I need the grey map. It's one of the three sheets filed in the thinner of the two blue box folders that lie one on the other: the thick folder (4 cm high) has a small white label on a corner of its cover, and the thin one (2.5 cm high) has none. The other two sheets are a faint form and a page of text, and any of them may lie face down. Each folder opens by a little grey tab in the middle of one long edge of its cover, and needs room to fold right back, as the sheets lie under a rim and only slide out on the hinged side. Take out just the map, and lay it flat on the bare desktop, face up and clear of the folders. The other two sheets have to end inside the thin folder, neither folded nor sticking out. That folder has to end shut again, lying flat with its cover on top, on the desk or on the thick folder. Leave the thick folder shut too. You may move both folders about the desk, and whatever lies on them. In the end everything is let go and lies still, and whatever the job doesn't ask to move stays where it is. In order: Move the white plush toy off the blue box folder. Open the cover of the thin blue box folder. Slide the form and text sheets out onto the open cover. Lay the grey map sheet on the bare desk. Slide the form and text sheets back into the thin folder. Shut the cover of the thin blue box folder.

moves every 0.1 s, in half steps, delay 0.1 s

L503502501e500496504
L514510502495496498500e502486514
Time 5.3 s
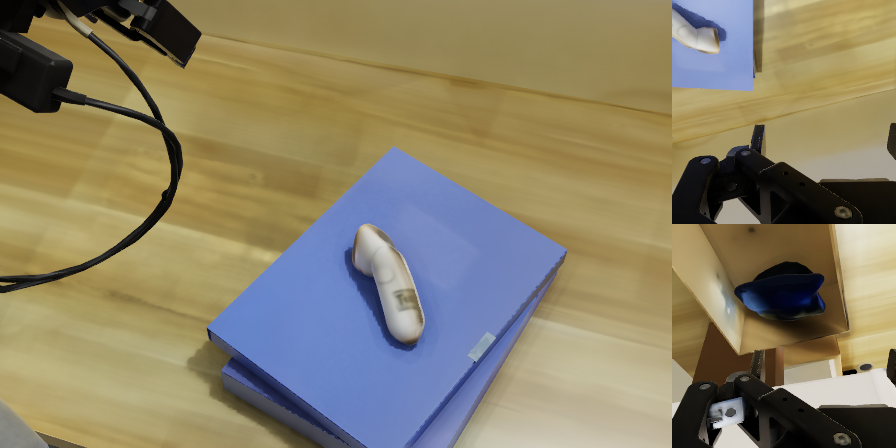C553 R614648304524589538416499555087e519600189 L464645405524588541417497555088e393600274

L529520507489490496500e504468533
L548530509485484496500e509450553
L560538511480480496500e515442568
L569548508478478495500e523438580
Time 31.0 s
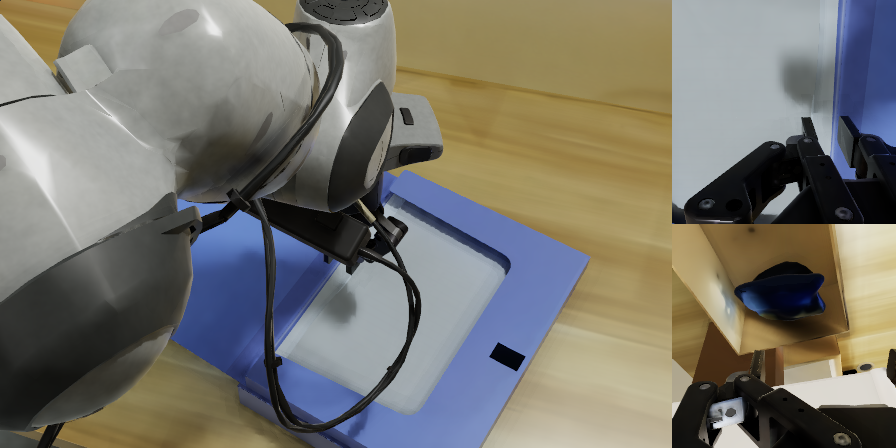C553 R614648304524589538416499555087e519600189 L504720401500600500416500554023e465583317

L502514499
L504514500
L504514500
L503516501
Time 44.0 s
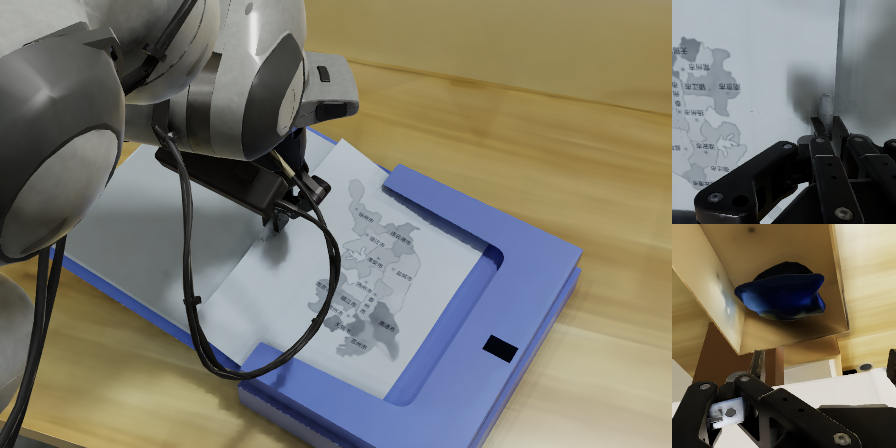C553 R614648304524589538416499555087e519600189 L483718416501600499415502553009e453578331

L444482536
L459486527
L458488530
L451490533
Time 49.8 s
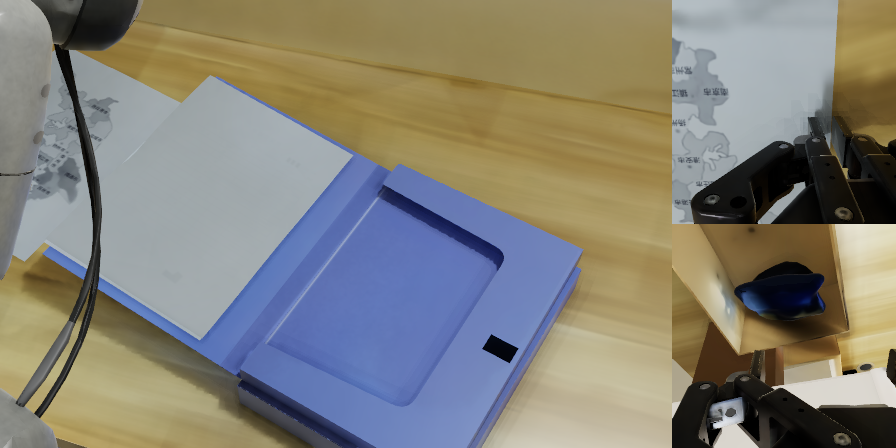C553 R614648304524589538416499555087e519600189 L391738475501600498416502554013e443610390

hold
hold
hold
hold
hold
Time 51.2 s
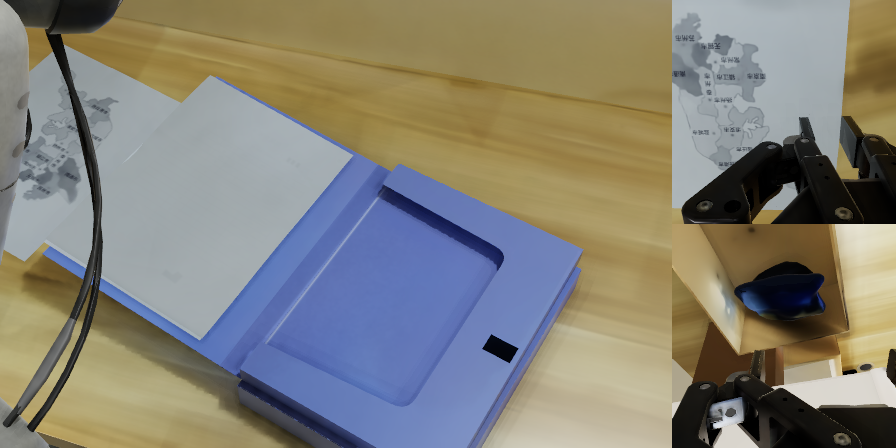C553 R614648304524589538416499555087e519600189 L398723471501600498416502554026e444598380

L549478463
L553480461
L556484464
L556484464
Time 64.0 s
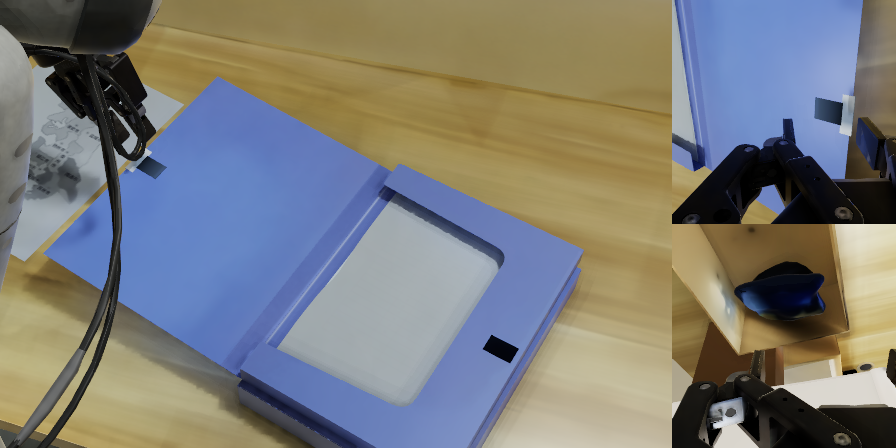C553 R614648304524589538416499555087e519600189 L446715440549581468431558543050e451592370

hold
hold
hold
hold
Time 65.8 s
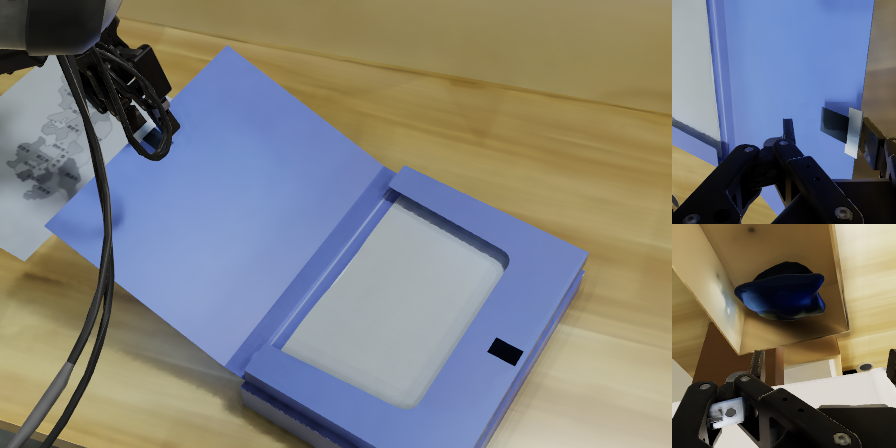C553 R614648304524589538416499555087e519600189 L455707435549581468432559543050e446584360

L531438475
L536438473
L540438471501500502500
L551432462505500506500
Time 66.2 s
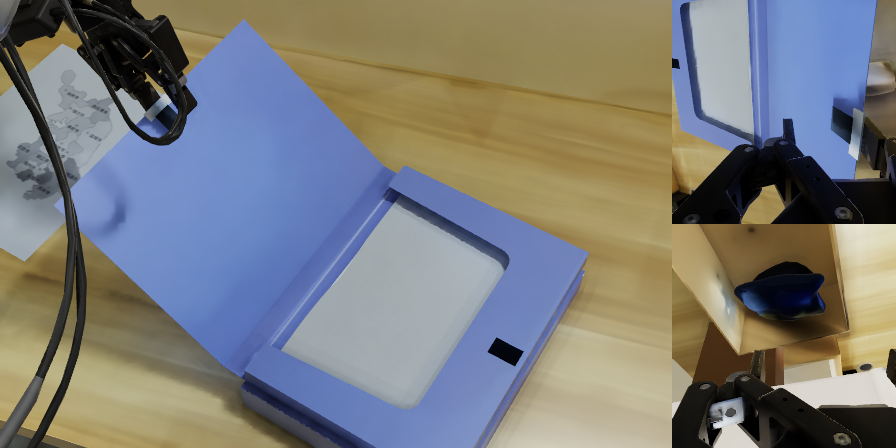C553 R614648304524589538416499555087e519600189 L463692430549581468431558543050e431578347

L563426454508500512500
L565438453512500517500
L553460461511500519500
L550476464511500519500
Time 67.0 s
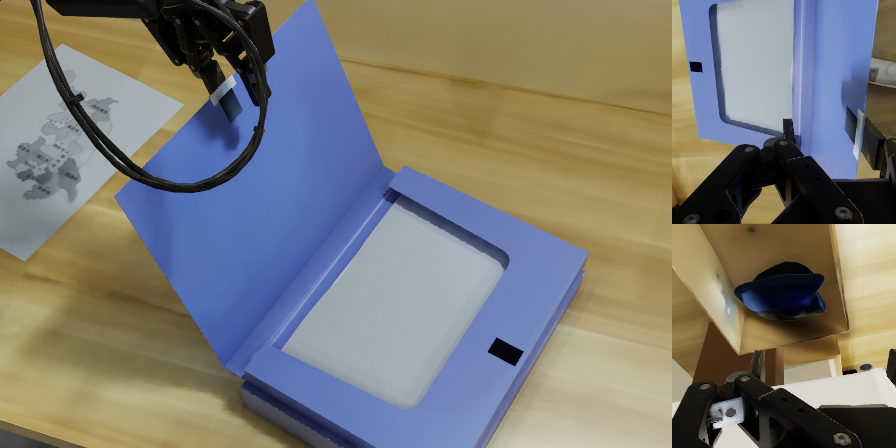C553 R614648304524589538416499555087e519600189 L484676416530593480422536551050e410575330

L556490464516498526500
L547498468518498525500
L542500470516500521500
L543504470513500520500
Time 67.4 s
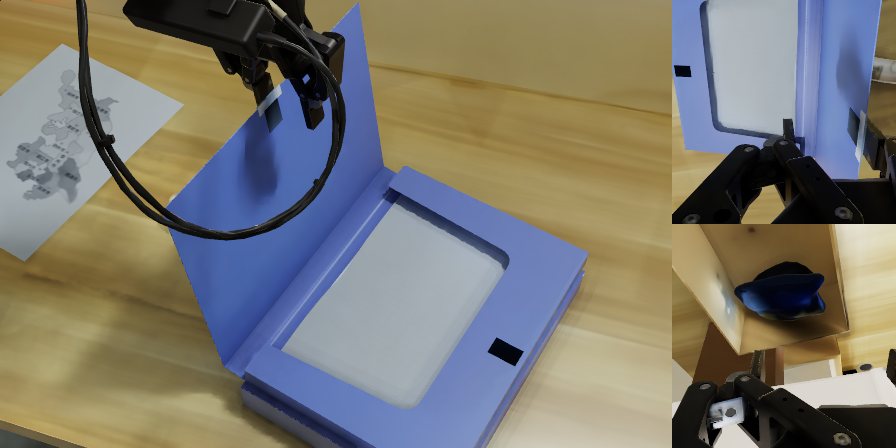C553 R614648304524589538416499555087e519600189 L494675410515598490417518553050e412575327

L542508472514500522500
L553508467515500524500
L557510466514500522500
L549512472514498522500
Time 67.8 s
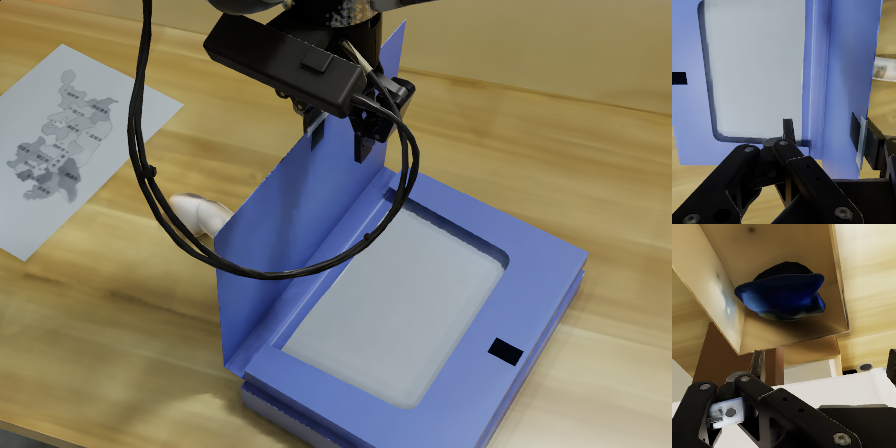C553 R614648304524589538416499555087e519600189 L505677402498600501416498554050e420574327

L551512468515498524500
L555520467516500526500
L551526473516500526500
L544524476514500522500
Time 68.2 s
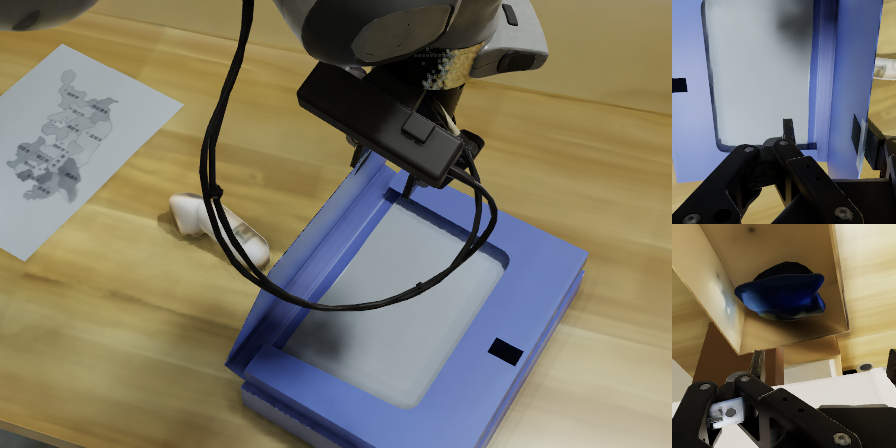C553 R614648304524589538416499555087e519600189 L516681395481597511418477553050e432574330

L545526473513500520500
L544530476513500518500
L549538472513500520500
L534524483508500514500
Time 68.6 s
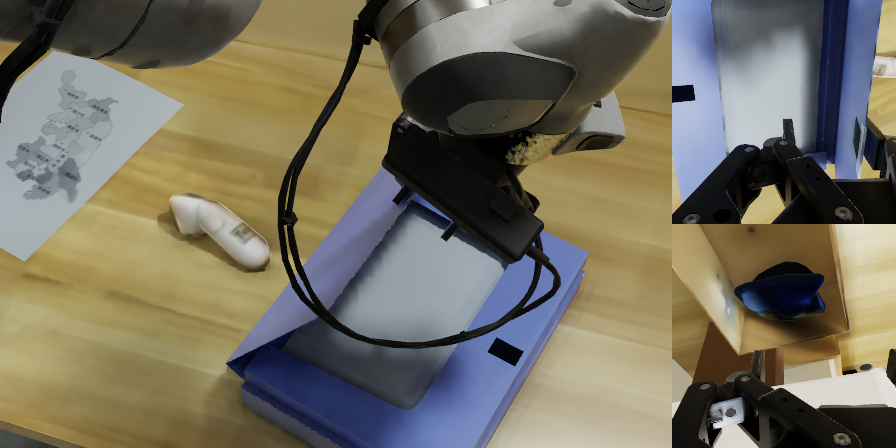C553 R614648304524589538416499555087e519600189 L524687390469593519422464550050e443575332

L531524486507498510500
L530534484506498508500
L542554472508500512500
L535538480506502508500
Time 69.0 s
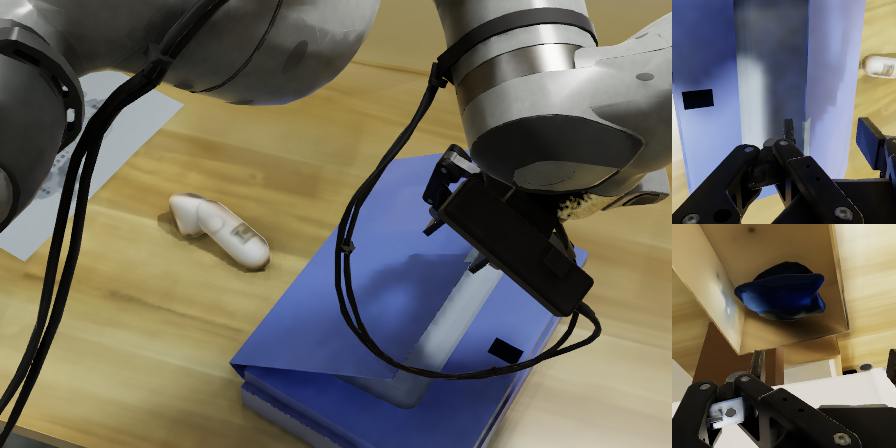C553 R614648304524589538416499555087e519600189 L531695386461589523425455548050e455579334

L525530491
L521536493502500499500
L530564480503500501500
L526550484
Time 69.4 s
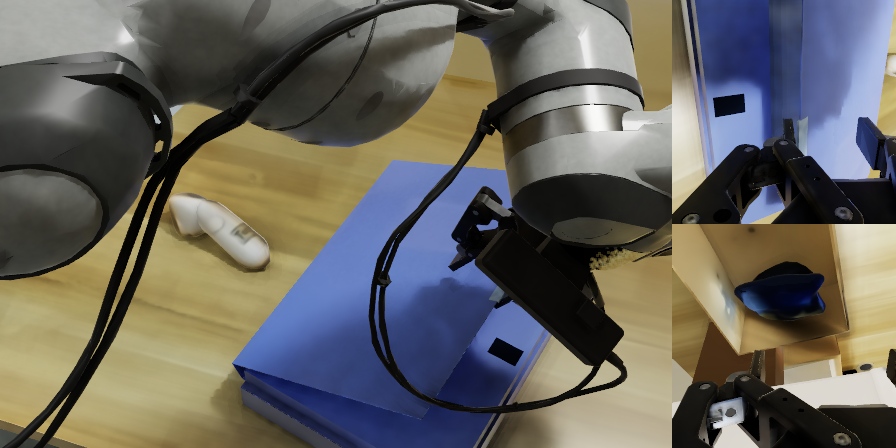C553 R614648304524589538416499555087e519600189 L536704382459588525426452548050e464583335

L524538489
L523540492
L524556485
L524554485
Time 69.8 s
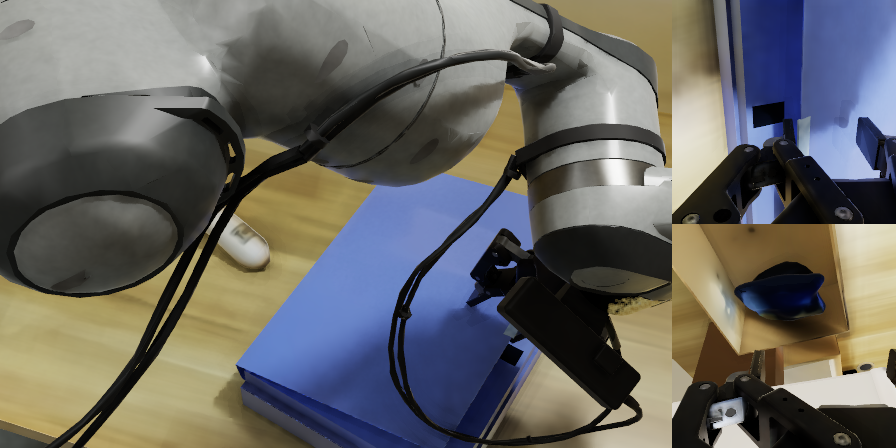C553 R614648304524589538416499555087e519600189 L541714379459588526426452547050e472588336

L528522485
L536506482
L531472482495500494500
L522442486489500485500
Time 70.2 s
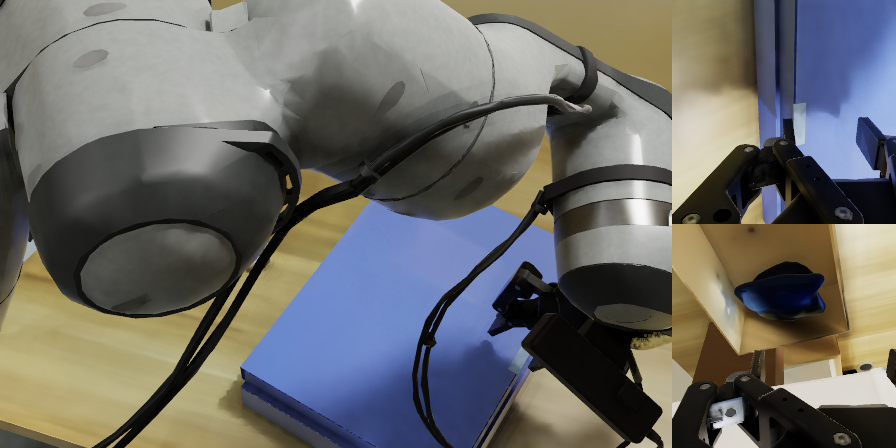C553 R614648304524589538416499555087e519600189 L548719375460588525426453548050e474590336

L493406499481500473512
L469400503479500468512
L453406503478500466522
L454408501478500466513
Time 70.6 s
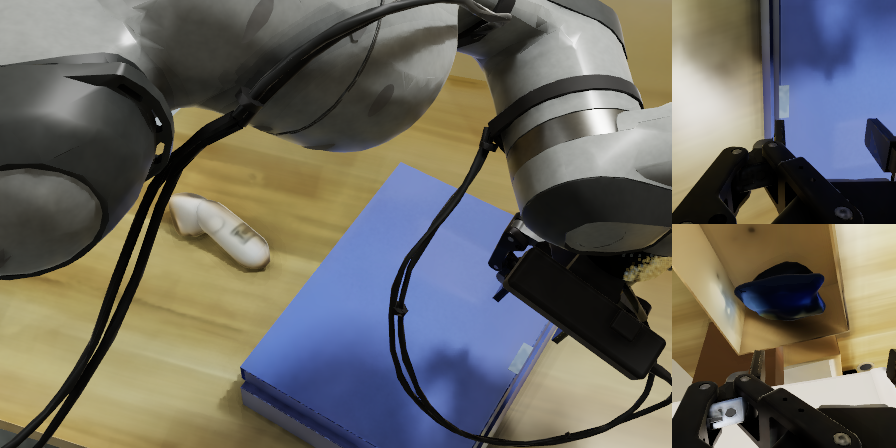C553 R614648304524589538416499555087e519600189 L546702375477596514419473552062e460582334

L458408499478500466525
L457408502478502466516
L474448501487502480513
L490486498497500493506
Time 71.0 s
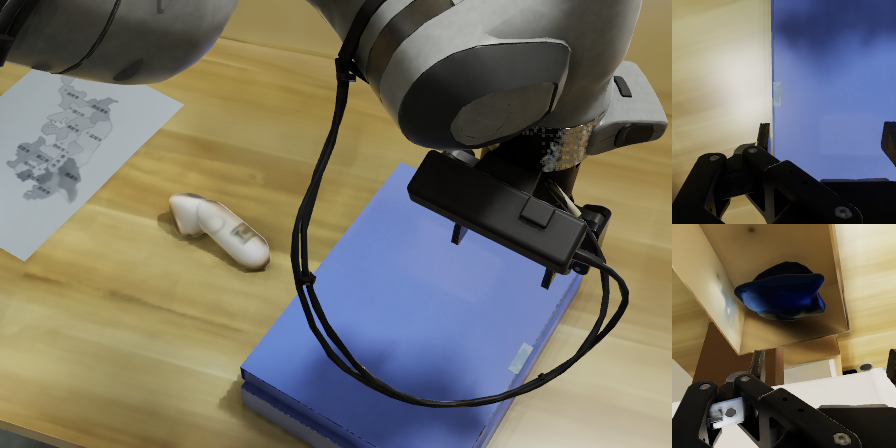C553 R614648304524589538416499555087e519600189 L538683376500600499416500554084e438574329

L506512495
L506504499
L497494503
L496496502
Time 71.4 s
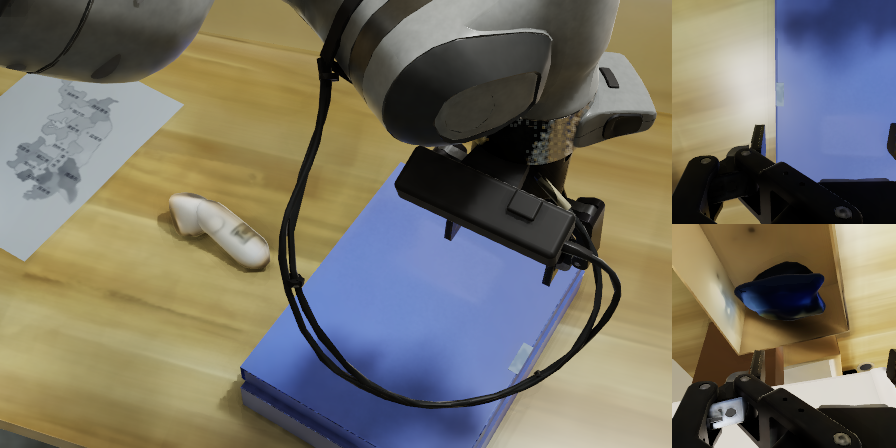C553 R614648304524589538416499555087e519600189 L538683376501600499415502553088e435574329

hold
hold
hold
hold
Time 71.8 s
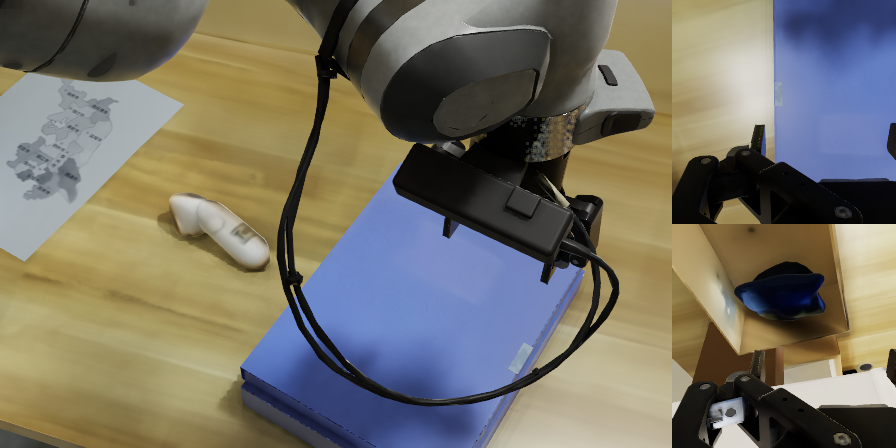C553 R614648304524589538416499555087e519600189 L538683376501600499416502553088e435574328

hold
hold
hold
hold
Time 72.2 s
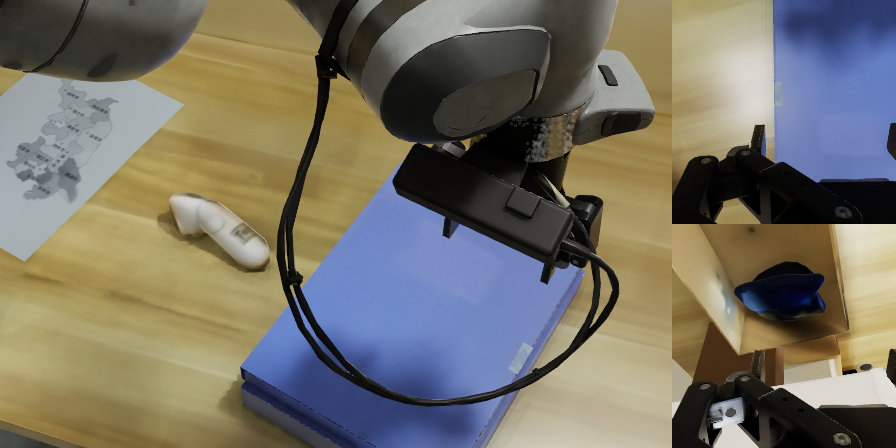C553 R614648304524589538416499555087e519600189 L538683376501600499416502554088e435574328

hold
hold
hold
hold
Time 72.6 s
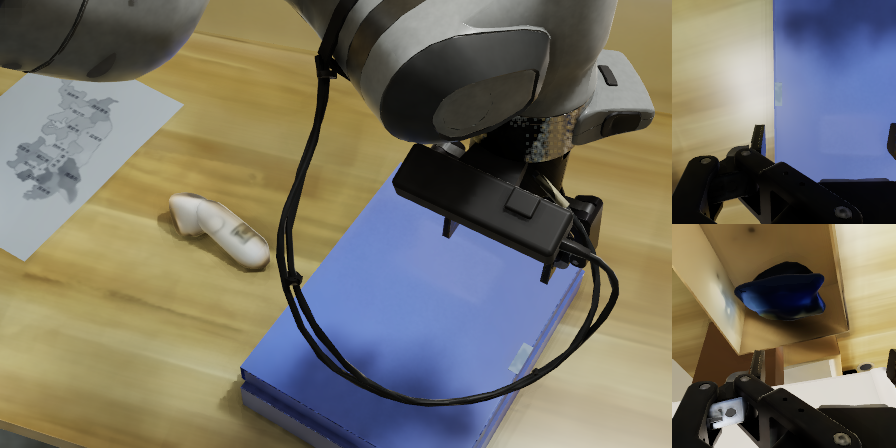C553 R614648304524589538416499555087e519600189 L538683376501600499416502554088e435574328

done
